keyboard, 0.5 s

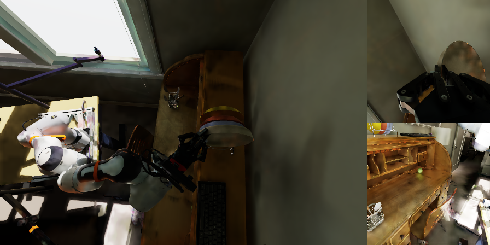R 76 574 129, 68 -15 72, 69 46 -56, 9. Camera 1270, 0 96 28, 100 0 0

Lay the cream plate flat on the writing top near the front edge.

> a58 r12 s7 k2 q1 x9
